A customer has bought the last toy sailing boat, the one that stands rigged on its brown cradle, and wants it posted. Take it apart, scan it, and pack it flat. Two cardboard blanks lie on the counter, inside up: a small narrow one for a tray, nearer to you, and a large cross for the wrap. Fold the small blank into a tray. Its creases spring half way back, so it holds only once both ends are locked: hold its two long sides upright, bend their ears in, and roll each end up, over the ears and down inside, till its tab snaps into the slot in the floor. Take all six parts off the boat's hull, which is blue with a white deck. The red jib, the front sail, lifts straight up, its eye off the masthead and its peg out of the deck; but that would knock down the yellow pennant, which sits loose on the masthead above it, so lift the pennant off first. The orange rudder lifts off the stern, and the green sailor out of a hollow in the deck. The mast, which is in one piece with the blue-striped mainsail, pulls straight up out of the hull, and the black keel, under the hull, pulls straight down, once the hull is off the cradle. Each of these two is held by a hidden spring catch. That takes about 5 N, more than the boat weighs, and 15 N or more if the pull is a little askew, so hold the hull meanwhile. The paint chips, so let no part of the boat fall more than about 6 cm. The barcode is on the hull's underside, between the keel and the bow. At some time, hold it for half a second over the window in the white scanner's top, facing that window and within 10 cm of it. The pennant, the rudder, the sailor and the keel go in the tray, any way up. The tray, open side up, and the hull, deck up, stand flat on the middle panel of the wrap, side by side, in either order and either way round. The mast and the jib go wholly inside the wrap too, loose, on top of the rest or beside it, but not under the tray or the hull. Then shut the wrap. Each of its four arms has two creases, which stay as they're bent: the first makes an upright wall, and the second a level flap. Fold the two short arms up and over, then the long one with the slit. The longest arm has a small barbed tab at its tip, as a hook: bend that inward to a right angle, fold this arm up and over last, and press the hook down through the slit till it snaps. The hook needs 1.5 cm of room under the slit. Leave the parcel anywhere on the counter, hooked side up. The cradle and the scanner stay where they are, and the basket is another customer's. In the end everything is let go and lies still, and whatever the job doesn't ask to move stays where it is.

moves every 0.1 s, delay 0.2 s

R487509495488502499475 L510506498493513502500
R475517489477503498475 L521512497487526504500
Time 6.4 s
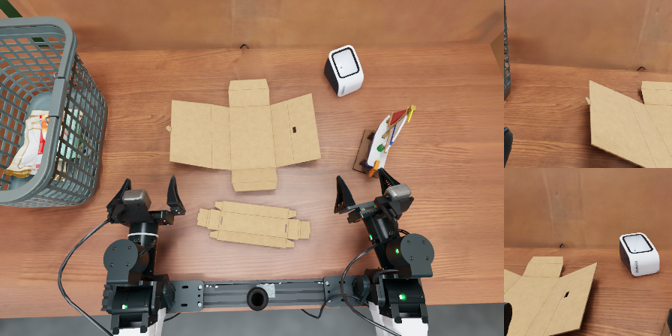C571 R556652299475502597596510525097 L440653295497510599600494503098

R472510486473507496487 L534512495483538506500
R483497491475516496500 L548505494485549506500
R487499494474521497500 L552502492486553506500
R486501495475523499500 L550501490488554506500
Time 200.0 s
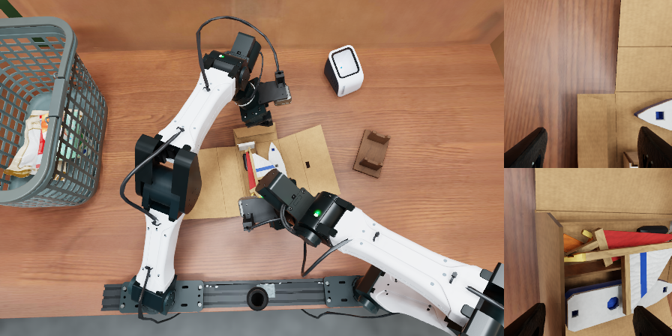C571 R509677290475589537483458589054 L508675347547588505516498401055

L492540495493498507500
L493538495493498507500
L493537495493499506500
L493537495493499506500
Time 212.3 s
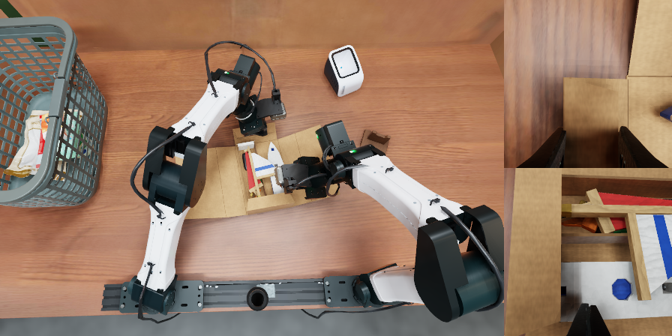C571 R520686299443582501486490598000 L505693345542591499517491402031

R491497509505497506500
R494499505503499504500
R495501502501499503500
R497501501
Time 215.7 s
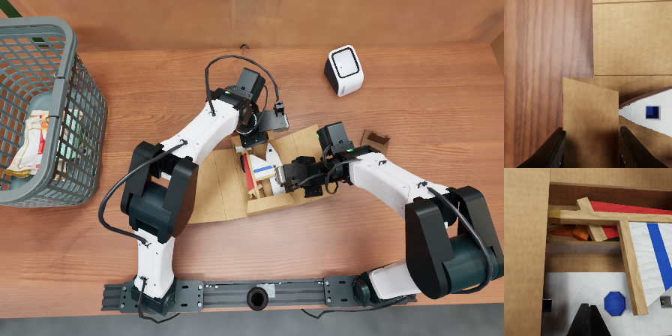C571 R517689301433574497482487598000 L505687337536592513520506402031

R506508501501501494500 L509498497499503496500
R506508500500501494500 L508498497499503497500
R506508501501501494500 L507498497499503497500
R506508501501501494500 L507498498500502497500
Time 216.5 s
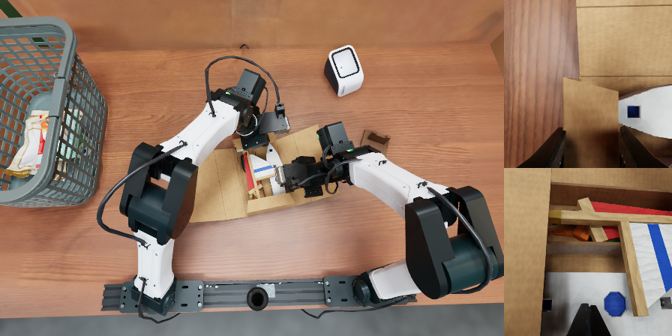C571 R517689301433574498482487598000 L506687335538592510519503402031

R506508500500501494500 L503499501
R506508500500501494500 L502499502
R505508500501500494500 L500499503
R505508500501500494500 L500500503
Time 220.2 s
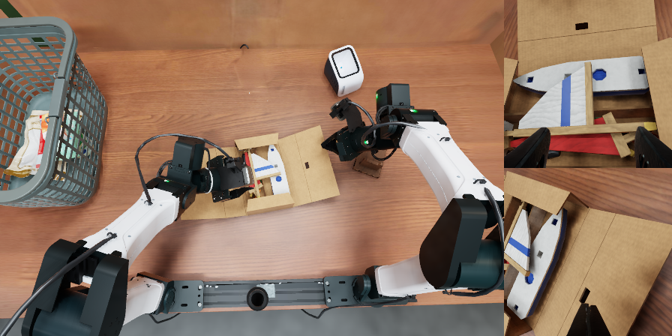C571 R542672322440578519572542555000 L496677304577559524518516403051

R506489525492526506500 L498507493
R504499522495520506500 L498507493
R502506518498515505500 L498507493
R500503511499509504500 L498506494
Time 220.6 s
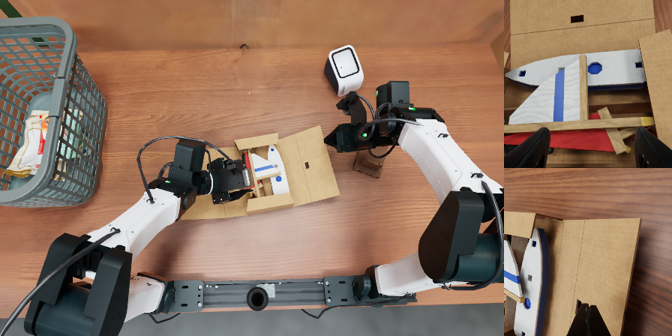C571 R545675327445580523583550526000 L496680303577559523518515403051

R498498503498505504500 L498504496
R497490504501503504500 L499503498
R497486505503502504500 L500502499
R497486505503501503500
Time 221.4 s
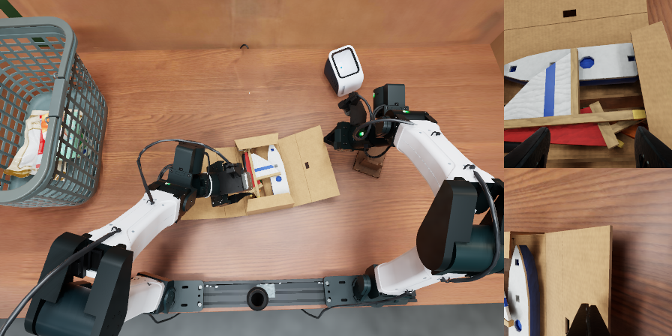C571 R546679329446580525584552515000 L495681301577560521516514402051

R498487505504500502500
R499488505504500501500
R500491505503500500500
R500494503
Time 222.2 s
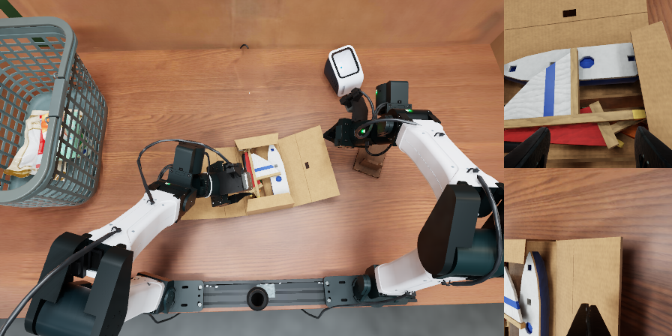C571 R545676331444578528583553516000 L495681301577560521516514402051

R500501500500500500540 L500506498500500500460
R500501499500500500540 L500511497500500500460
R500501499500500500538 L500515495499500500469
R500501499500500500516 L500515496499501500487
R500507499500500500508 L500512498
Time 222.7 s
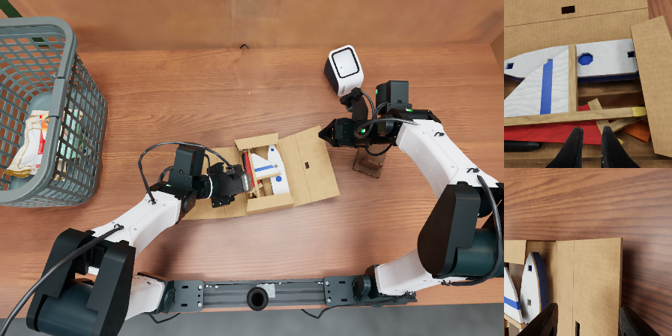C571 R545676331444578528583553516038 L495683301577560522516515402012

R500514499 L500510499
R500522497 L500508499500500500500
R500530492495500500500 L499508498
R500536488493500500500 L498509498499499502500
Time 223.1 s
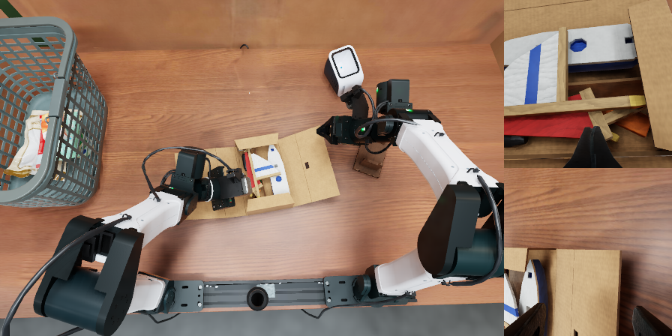C571 R545675333444577531583553518054 L495688300577560521516513402000

R500540488492500500500 L495512496497499504500
R500537487492500500500 L495512497497498505500
R500530487492500500500 L495511497498498505500
R495524486492501500500 L495511497498498504500
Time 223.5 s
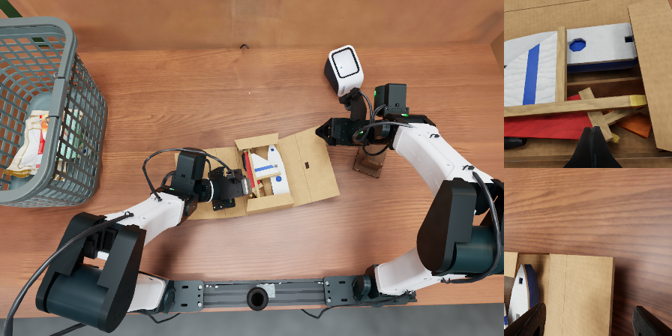C571 R545679334444576534583552520054 L495688300578559521516514402000

R489522486493500500500 L494511497497498504500
R485521485492501500500 L495511497497498505500
R481519484493500500500 L495511497497498505500
R479512484493500499500 L495511497498498504500
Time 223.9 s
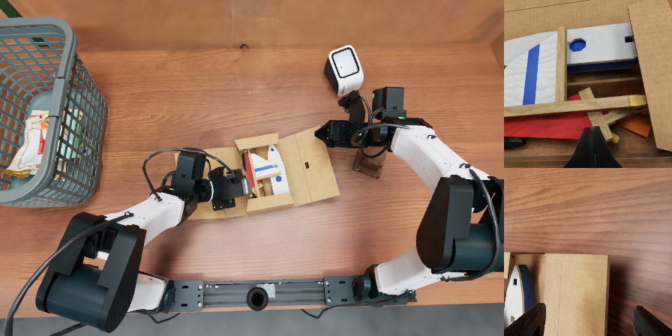C571 R544681334444576534583553518054 L495688300578559521516514402000

R481506484493500499500 L495510498498498504500
R483496486495500498500 L495510497497498504500
R481488486496500499500 L495510498498498504500
R477484487494498499500 L495509498498498504500
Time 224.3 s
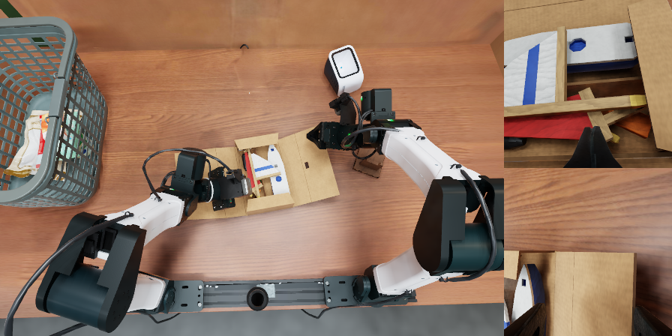C571 R539681332444577532583553517054 L495688300578559521516514402000

R475483490493497499500 L495509498498498504500
R474483494492495498500 L495509498498498504500
R473483495492494496500 L495509498498498504500
R472487495491493493500 L495509498498498504500
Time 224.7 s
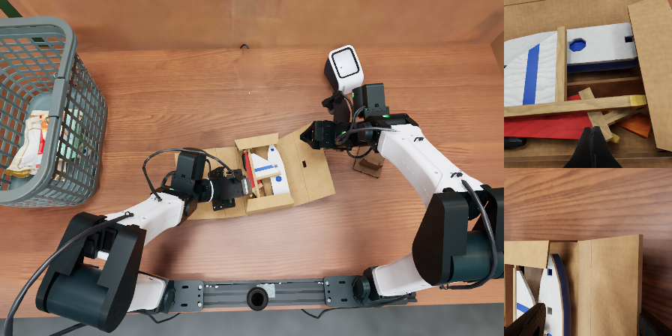C571 R534677329445579527583553515054 L495688300578559521516514402000

R472495496490493491500 L495509498498498504500
R472503496488493488500 L495509498498498504500
R472506496487493487500 L496509498498499504500
R471508496487494486500 L496509498498499504500
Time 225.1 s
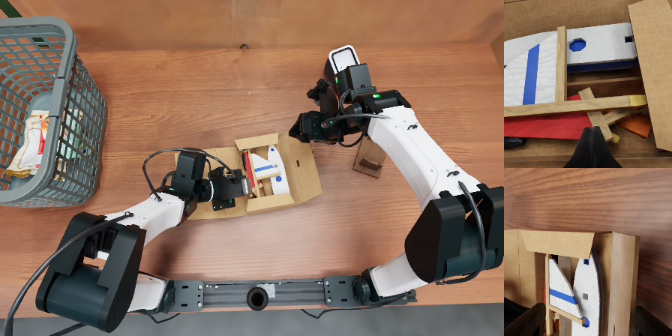C571 R526667327447583517584551516054 L495688300578559521516514402000

R471510496488495486500 L495509498498498504500
R472514496490496486500 L495509498498498504500
R472517496492497487500 L495509498498498504500
R474521495495499488500 L495509498498498504500
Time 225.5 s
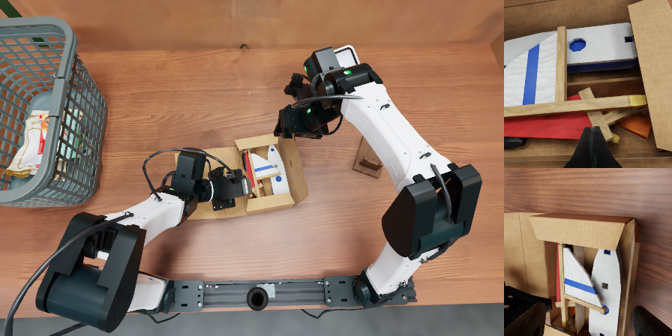C571 R517665326457590502589542517054 L495688300578559521516514402000

R476525494496500489500 L495509498498498504500
R479529493497500488500 L495509498498498504500
R479532494497500489500 L495509498498498504500
R482535494497500489500 L496509498498499504500
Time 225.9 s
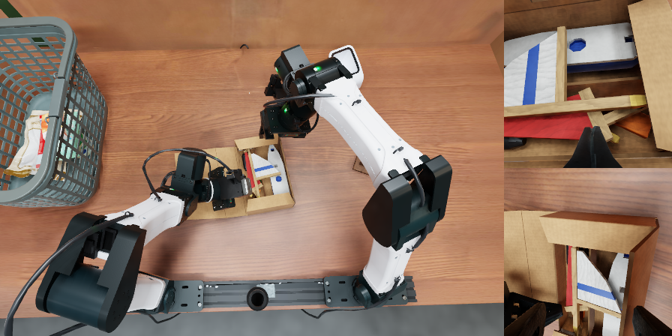C571 R508666325466594499593533518054 L495688300578559521516514402000

R486536495497501490500 L496509498498498504500
R491536496497501490500 L495509498498498504500
R493536496497501490500 L495509498498498504500
R496538496497500489500 L495509498498498504500
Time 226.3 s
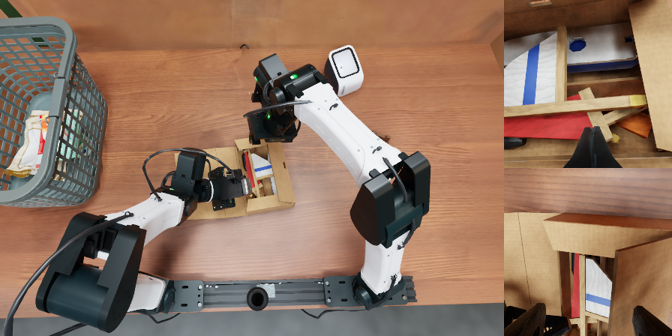C571 R502671324472596500594527518054 L495688300578559521516514402000

R498540496497500489500 L495509498498498504500
R500535496497499490500 L495509498498498504500
R502530495497499492500 L495509498498498504500
R503527494496499493500 L495509498498498504500
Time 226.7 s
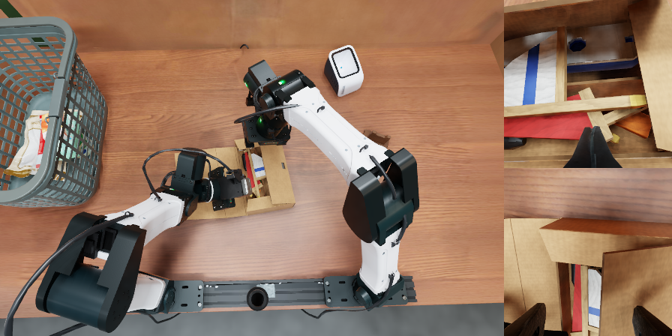C571 R500675324476597500596524517054 L495688300578559521516514402000

R503525493496499493500 L495509498498498504500
R503526492496499493500 L495509498498498504500
R503526492496499493500 L495509498498498504500
R503523492496499494500 L495509498498498504500
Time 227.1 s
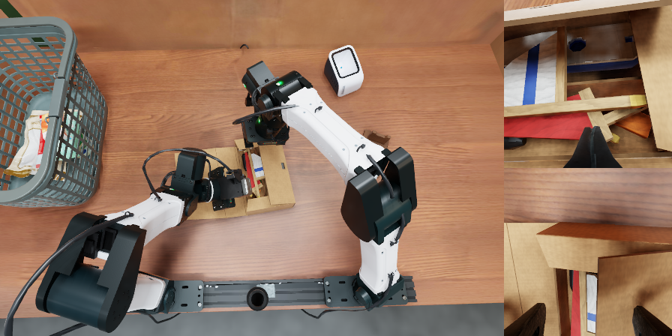C571 R499676325477597501596522517054 L495688300578559521516514402000

R504518493496500495500 L495509498498498504500
R503510496497500497500 L495509498498498504500
R502504498 L495509498498498504500
R502502498 L495509498498498504500
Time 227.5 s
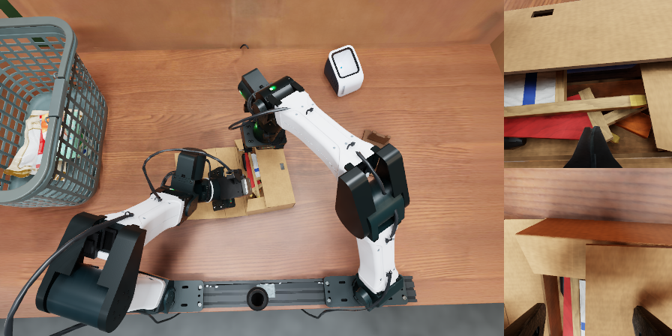C571 R500681324482598499597518517054 L495688300578559521516514402000

R502501498 L495509498498498504500
R502500499 L496509498498498504500
L496509498498499504500
R501494500500500500460 L497504500499499503500
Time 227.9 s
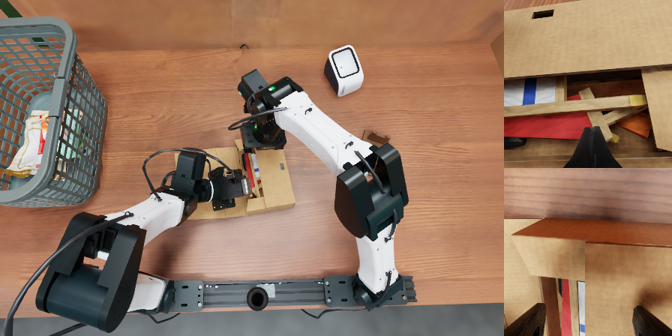C571 R500682323482598498597518517054 L495688300578559521516514402000

R501488499500500500460 L498498502499499502500
R499480502501500501466 L500493503500499501500
R496473506503500503485 L502488505501500500500
R493473510505500504500 L501479507
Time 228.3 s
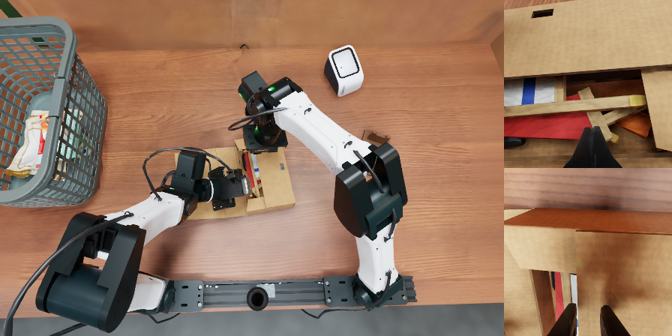C571 R501683321485599494597516517009 L495688300578560521516513402000

R492478511506500505500 L500470510503500499500
R493482509505500504500 L497460515506500498500
R494483509505500504500 L495450520509500497500
R494483509505500504500 L487440526512500495500
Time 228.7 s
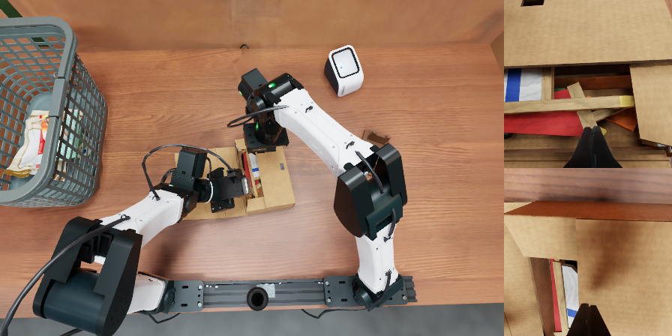C571 R502680321486599494597515516000 L494688297575564516516505401000

R494483509505500504500 L482434529514501494500
R495485507504500504500 L479439528510496492500
R497488505503500503500 L479444526507491490500
R504491494505501505500 L482453521502487490500
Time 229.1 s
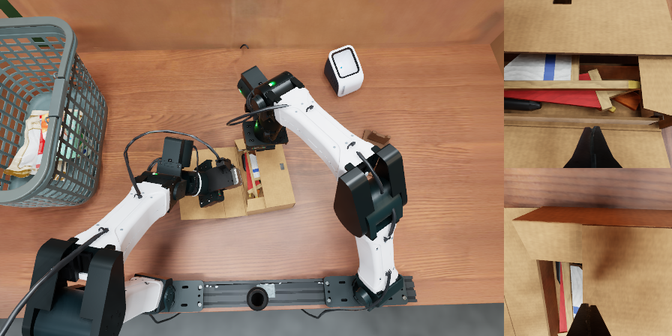C571 R501679322485599496597516517000 L486680300572567517521501402000

R510492485507502508500 L485458519499484489500
R518492474507503510500 L483463520494477488500
R520492470507504511500 L478466520489471487500
R520496469506504511500 L472470520485464487500
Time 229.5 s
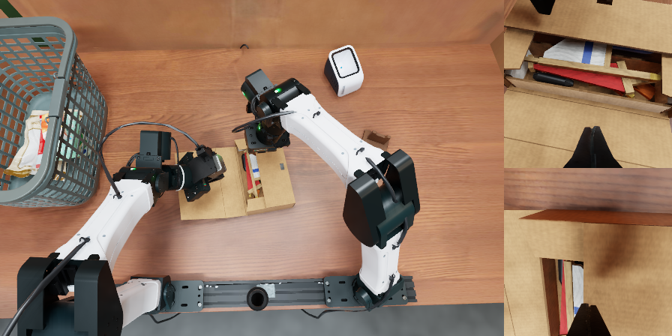C571 R502678321480598502596520518000 L477675304570567524537495407000

R521499469505504510500 L469473519481461488500
R522501469504505510500 L466476519479458488500
R521501470504505511500 L465478520479457488500
R521501470504505511500 L464475523481457489500
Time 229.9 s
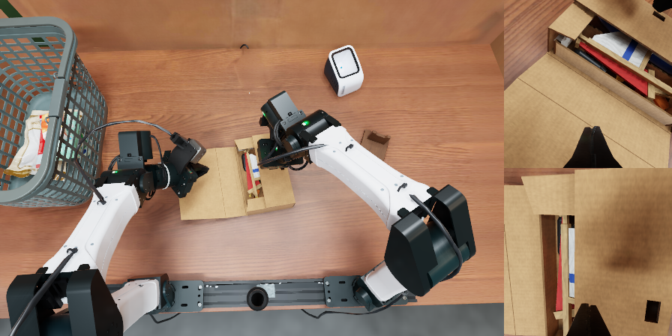C571 R507676312469594514594528518000 L467674307564569534566473430000

R521502470505504511500 L464472524482458490500
R520503469505504511500 L469473524486464492500
R520504469505504511500 L474477523490469493500
R520504470504504511500 L478487521492473494500
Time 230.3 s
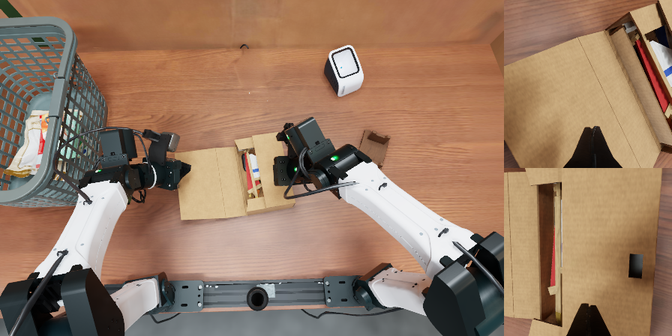C571 R512675305461589522592536517000 L457675308554575538584454470000

R520505470504504511500 L479495519492475494500
R516510476503503509500 L483504518496481495500
R511516481501502507500 L488509519500487496500
R507516487499501504500 L494502515504493497500
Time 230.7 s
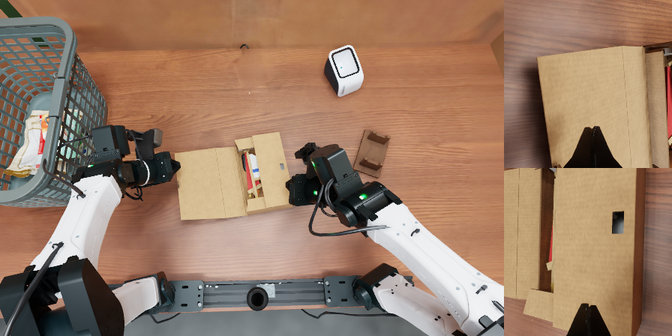C571 R519674295451581533587546517000 L449678310545581538586449507000

R505514490497500502500 L498497508503496497500
R503508494498500502500 L499488509505498498500
R502507496 L499485511506498498500
R502507495 L499485512507499499500
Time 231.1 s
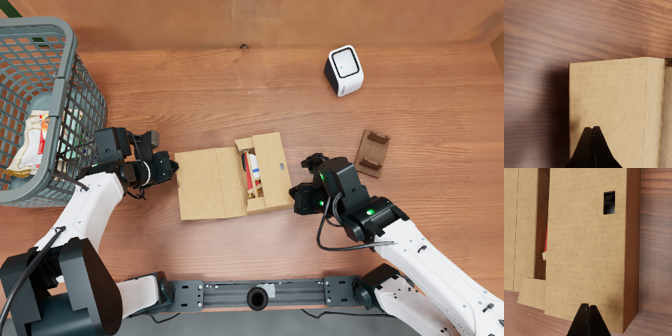C571 R520676292448578535586549517000 L447683312543581539584448515000

R503507495 L499485512507499499500
R502506496 L500486510506499499500
R501503498 L500487507505500499500
L501488506504500499500
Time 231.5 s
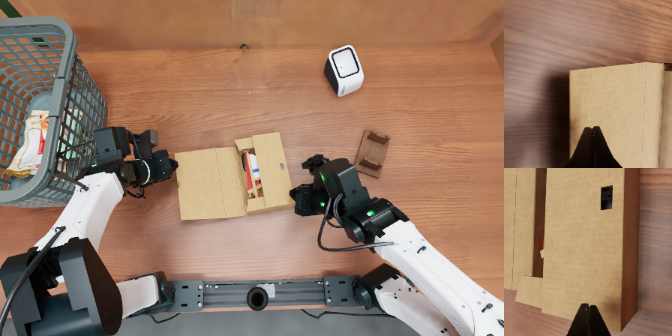C571 R521677292448578534585550517000 L447682313543581541584448515000

L501488506504501499500
L501490506504501499500
L501493504
L500497502
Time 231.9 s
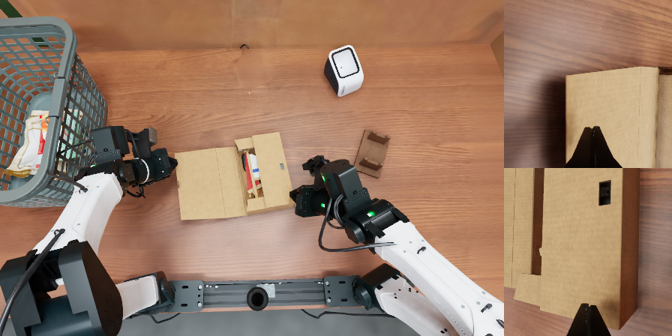C571 R521678291447578533585550517000 L447680314543580543583447515000

hold
hold
hold
hold
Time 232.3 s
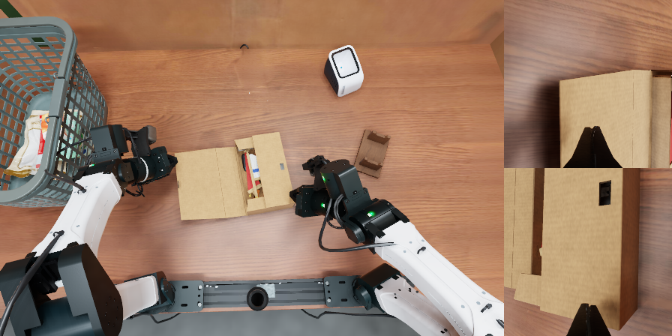C571 R521678291447578533585550517000 L447679314544579544583446514000

hold
R500504503 L500500500500500500540
R500508505 L500500500500500500540
R500511503 L500501500500500500538
R500514499497499499500 L500501500500500500516
R500513498497499499500 L500507500499500500507
R500512499 L500513500
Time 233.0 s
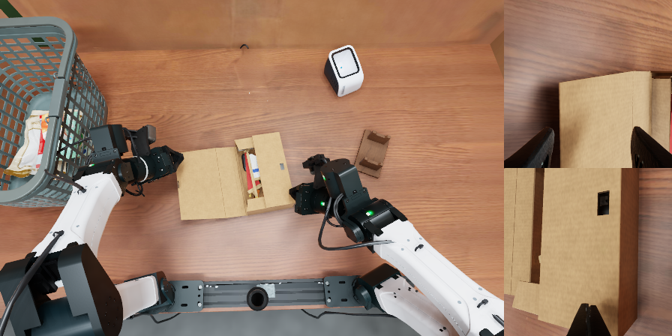C571 R521678293447577536584551517000 L447679315544578544583446513047

R501512497498499498500 L500520498
R503513496497499497500 L501527494496500500500
R504513495497499497500 L503534490494500499500
R504513495497500496500 L503537487493500499500
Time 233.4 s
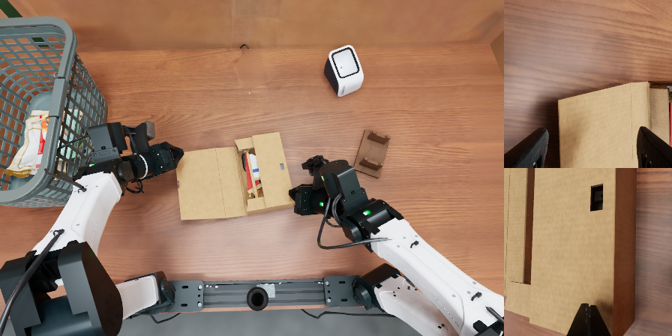C571 R521681293447577535584551516000 L446678318543576548584446511054

R503511496497500497500 L503531487492500499500
R503508498498500497500 L503525486492500499500
R502508498498499497500 L508519489494500499500
R502508498498499497500 L514517490494500499500
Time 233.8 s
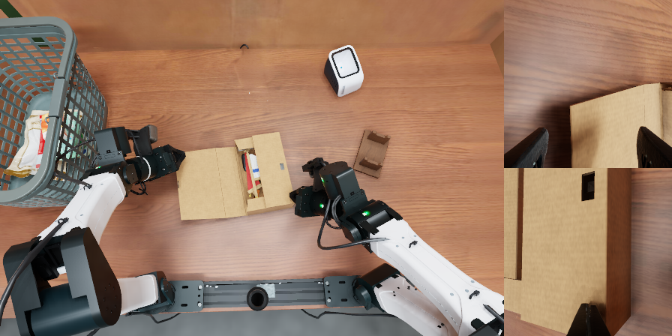C571 R522683292447578534585551515000 L446684318543576548584446511054

R502508498498499497500 L519517490493499499500
R502508498498500497500 L522517490492499499500
R502508498498500497500 L519512490492498500500
R502507498498500497500 L517507490493498500500
